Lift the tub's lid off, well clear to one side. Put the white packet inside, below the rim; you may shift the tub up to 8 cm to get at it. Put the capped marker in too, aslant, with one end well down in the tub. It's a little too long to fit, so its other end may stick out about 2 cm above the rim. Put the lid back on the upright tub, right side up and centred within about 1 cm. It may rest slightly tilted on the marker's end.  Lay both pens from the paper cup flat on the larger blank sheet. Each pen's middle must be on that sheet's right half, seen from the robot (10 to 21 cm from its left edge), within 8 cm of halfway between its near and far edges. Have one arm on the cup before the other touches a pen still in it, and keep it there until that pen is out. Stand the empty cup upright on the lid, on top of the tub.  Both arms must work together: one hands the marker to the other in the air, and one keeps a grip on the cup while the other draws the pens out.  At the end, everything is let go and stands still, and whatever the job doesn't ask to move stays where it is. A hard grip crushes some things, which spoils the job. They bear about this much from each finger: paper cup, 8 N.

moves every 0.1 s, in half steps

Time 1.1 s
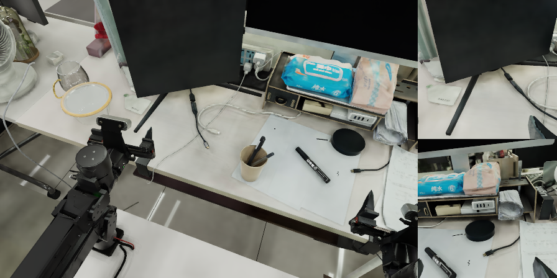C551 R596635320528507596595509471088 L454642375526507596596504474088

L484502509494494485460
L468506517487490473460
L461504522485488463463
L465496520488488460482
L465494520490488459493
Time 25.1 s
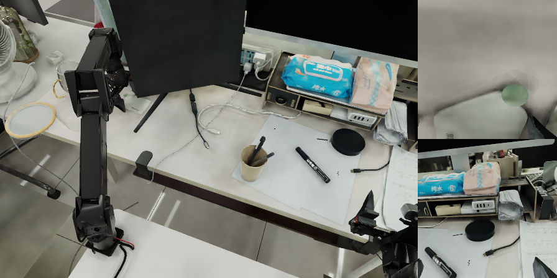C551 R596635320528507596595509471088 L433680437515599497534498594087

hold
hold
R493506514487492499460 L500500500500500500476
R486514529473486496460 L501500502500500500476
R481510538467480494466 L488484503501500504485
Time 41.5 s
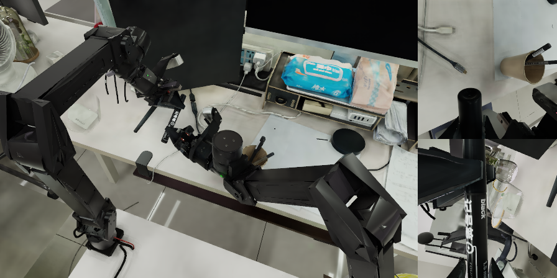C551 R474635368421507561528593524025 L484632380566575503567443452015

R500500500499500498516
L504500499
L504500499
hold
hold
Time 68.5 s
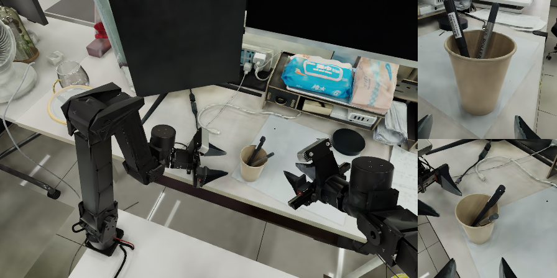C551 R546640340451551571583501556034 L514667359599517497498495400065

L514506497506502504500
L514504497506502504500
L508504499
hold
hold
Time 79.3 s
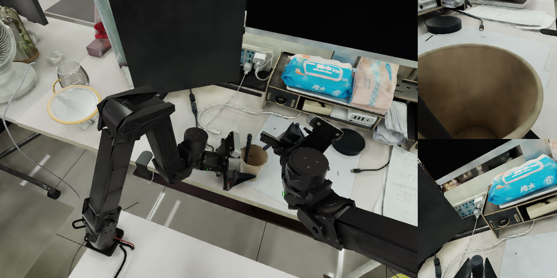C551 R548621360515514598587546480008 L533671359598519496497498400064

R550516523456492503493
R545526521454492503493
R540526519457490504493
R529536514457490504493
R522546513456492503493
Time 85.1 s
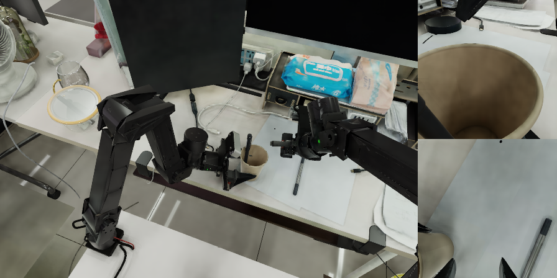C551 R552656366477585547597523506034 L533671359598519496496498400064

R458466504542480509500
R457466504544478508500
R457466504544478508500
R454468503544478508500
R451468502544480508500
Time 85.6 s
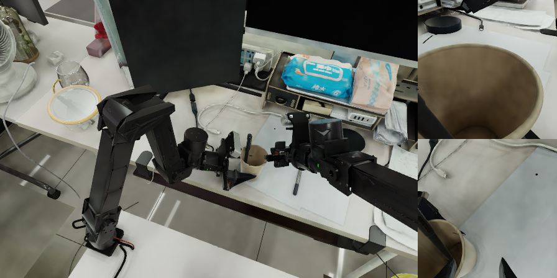C551 R543652363465567565594523527034 L533671359598519496496498400064

R452468500542480507500
R460470501537482507500
R466472501533486506500
R477478503521492504500
R480480504519492503500
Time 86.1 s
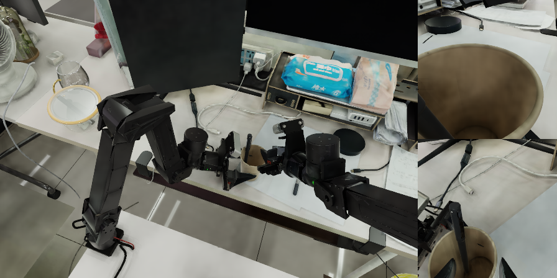C551 R537649362456552573590519540034 L533671359598519496496498400064

R480482504519492503500
R477484501519490503500
R477484501519490503500
R478486500517492504500
R480488499517492504500
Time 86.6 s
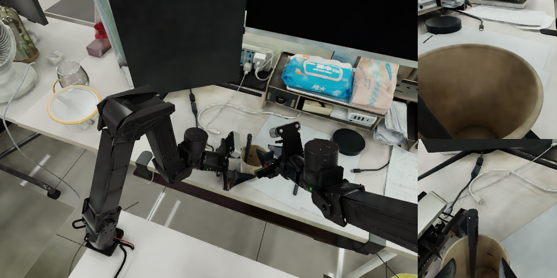C551 R533647361452544576587515546034 L533671359598519496496498400064

R486488501512494504500
R490490502508496503500
R493492503
R493494503
R494494502
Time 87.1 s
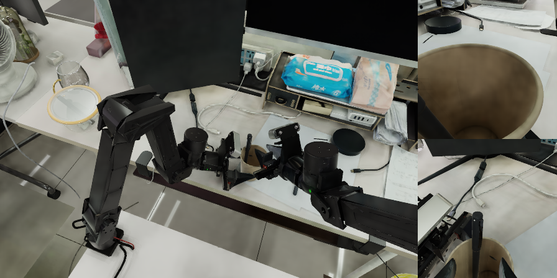C551 R532647361451542577587515548034 L533671359598519496496498400064

R494494502
R494494502
R496498501
hold
hold
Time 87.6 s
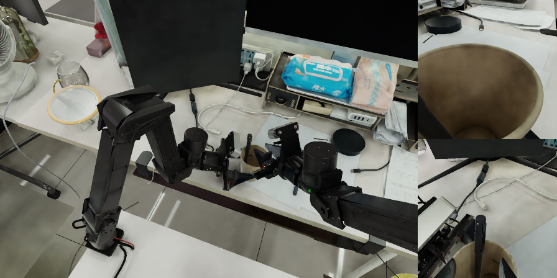C551 R532646361450540577586515549034 L533671359598519496496498400064

hold
R490504517
R480508532
R483504528
R489502526
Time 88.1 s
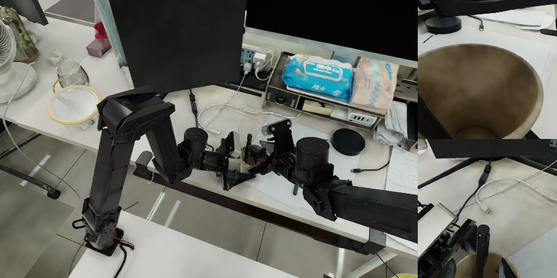C551 R528648365449540576585515550034 L533671359598519496496498400064

R491502525
R490506523
R494502517
R495502515
R495502515
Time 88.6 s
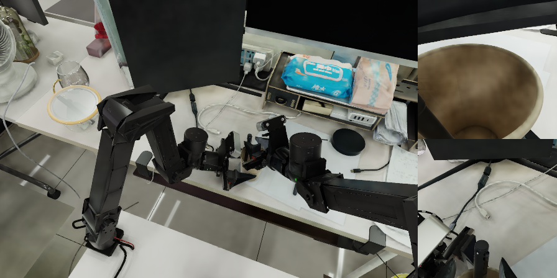C551 R526649369449540576585514550034 L533671359598519496496498400064

R493504516
R495502515
R495502515
R497500510
R500498504
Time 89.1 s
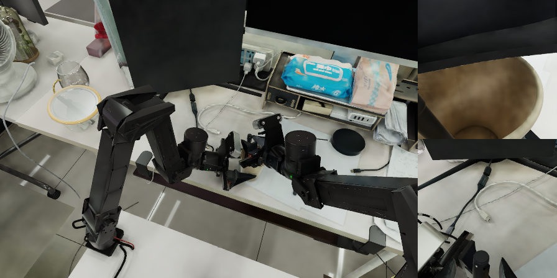C551 R525650371449540576585514550034 L533671359598519496496498400064

R501496504
R503496503
R503498503
R503498503
R503498501
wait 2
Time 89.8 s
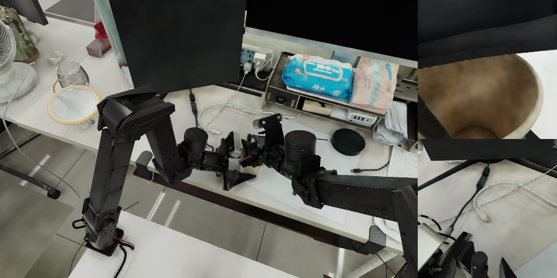C551 R525650372449540576586515549034 L533671359598519496496498400064

R500498500500500500467
R500498500500500500467
R500498500500500500480
R500500500499500498491
R500500500499500498491
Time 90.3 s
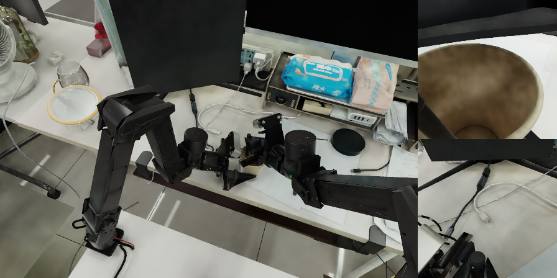C551 R525650372449540576586515549010 L533671359598519496497498400064

R500500500499500498491
R509474496
R517446493
R515426494
R515430494
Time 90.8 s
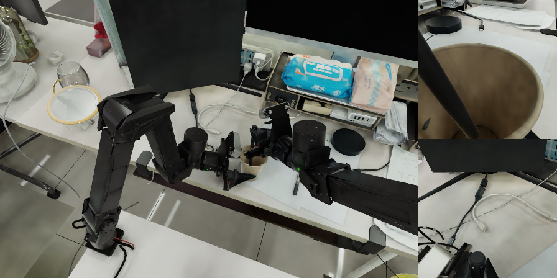C551 R527641371451539578587514548010 L533671359598519496497498400064

R507436495
R503436501
R498434505
R500436506
R523462508484504498491
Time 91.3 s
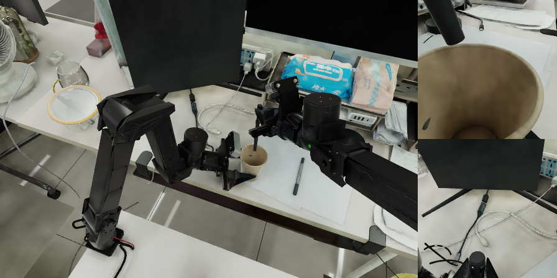C551 R529622373451540577587514548010 L533671359598519496497498400064

R545490510471512497491
R562520510461516494491
R566538508457518494491
R562552505455518494491
R555554502457520496491
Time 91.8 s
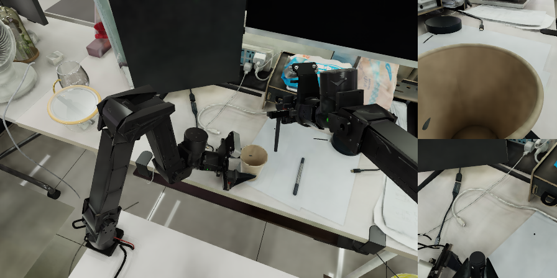C551 R543625377463562569593521531010 L533671359598519496497498400064

R540562499457520496491
R531566496457520496491
R526570496457520496491
R526570494457520496491
R524570495457522496491
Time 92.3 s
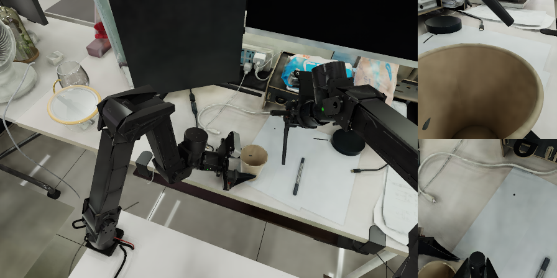C551 R549637378475580554597523511010 L533671359598519496497498400064

R523570493457522496491
R524570490457522496491
R526570490457522496491
R526570490457520494491
R525570488457520494491
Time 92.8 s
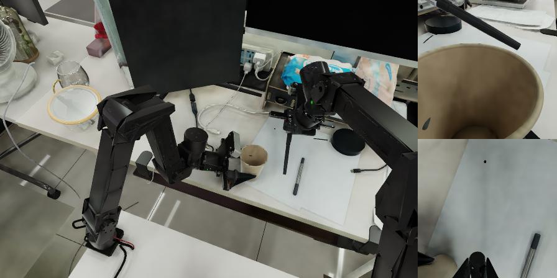C551 R555654379486595528598518487010 L533671359598519496497498400064

R525568486457522494491
R525566486457522494491
R524568484457522494491
R523566482457522496491
R516544481469514497491
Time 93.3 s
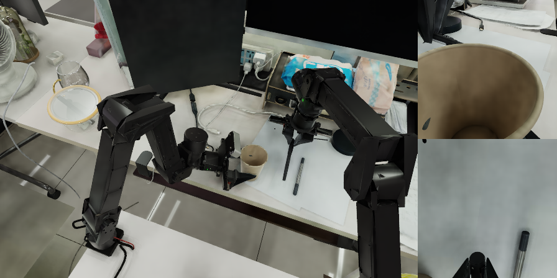C551 R560669379493600501595507469010 L533671359598519496496498400064

R512536482478510498491
R507532486482508499491
R508538488482508499491
R507530484484506498491
R506522487490504497491
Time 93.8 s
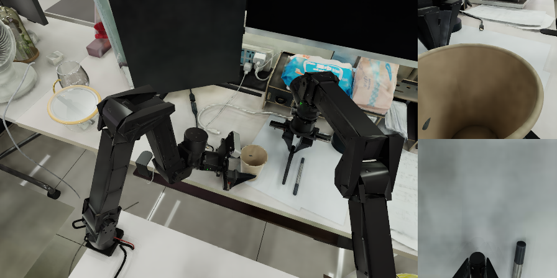C551 R562675379494599492593503463010 L533671359598519496496498400064

R502520488493502499491
R500522489
R500522489
R500524489
R501522491
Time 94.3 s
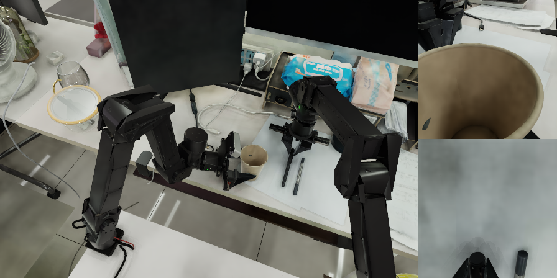C551 R562679378494599492593502463010 L533671359598519496496498400064

R501516491
R501512491
R500508489
R500508489
R500506489
R500506489
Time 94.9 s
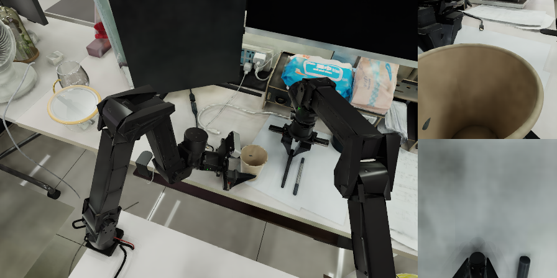C551 R562680379494599492593502463010 L533671359598519496496498400064

R500506489
R501504491
R500502496
hold
hold
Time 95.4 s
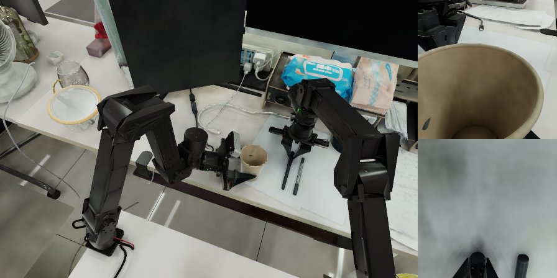C551 R562681377494599489593501463010 L533671359598519496496498400064

hold
hold
R498500501500500500525
R500500500500500500525
R500500500500500500520
hold
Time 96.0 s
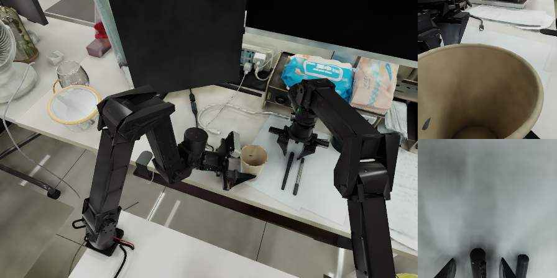C551 R562681377494599489593501462034 L533671359598519496496498400064

hold
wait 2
R501472502 L488474503
R501446502 L476448505500498500500
R513438484502500499500 L454454519500490500500
R525448466502498499500 L437480525499486503500
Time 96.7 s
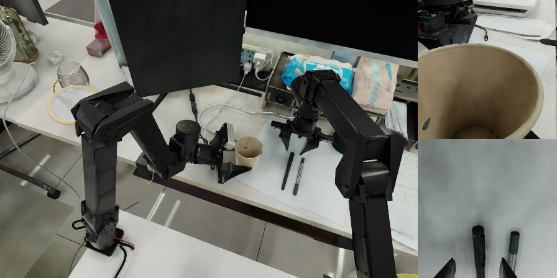C551 R563673375494599489593501462034 L527664362598518500500499400064

R535454458506496498500 L429494533500484504500
R541456462512496497500 L432490534501484504500
R541462458512496497500 L431490532501484502500
R541464458512496497500 L431492532501484502500
R541466458512494497500 L431490532501486502500
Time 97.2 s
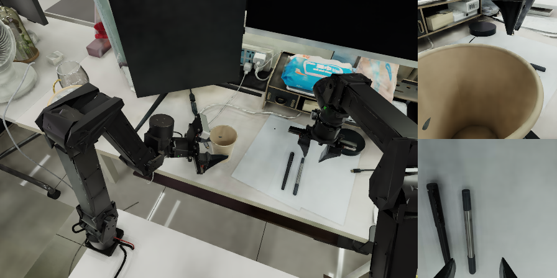C551 R572664364495600494593502463034 L511660370597519514514500401064

R539466458514494497500 L431490532501486504500
R540468456514494497500 L430492530501486504500
R540466456513496495500 L429492528501486502500
R527478476509496496500 L431492528499486503500
R513490495506496498500 L431490528499486503500
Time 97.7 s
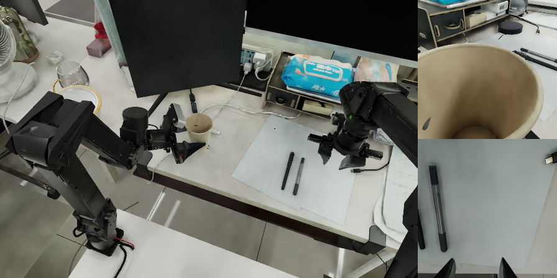C551 R580658354497600501594503465034 L495657378594519527527501404064

R503500503 L431492528499484503500
L431492528501486502500
L431490528501486502500
R501498504 L431488528501486502500
L431488528501486502500
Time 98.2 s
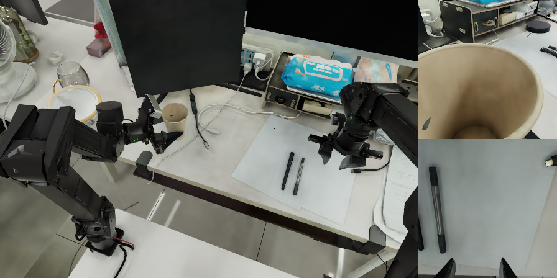C551 R580658354497600501594504466034 L480654385590520539539503408064

L431488528499486503500
L431488528499486503500
L431488526501486502500
L431488526500488500500
L431486526500488500500
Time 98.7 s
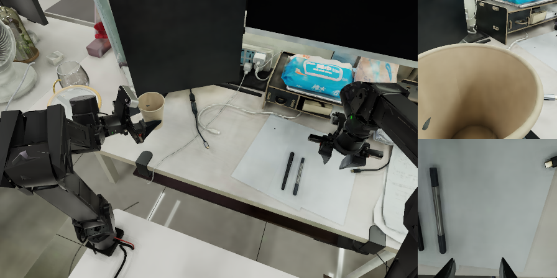C551 R580658355497600502594503466034 L461650393583520552552505415064

L430488524500488500500
L432490523498486501500
L432490523500486500500
L430490524500488500500
L430490524500488500500
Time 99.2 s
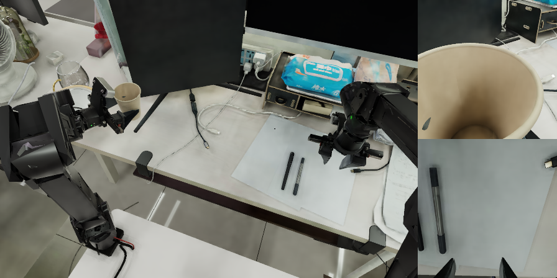C551 R580658355497600502594503466034 L444647400576520562562506422064

L430490524500488500500
L429492522500488500500
L429490522500488500500
L431490521500488500500
L431492521500488500500
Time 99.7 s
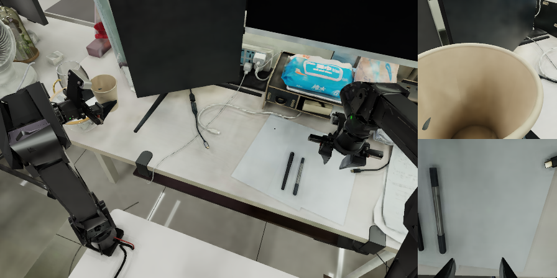C551 R580658355497600502594503466034 L429645406569521570570508429064

L428492520500488500500
L428492520500488500500
L428492520502488499500
L428494520501488497500
L427492523501486497500
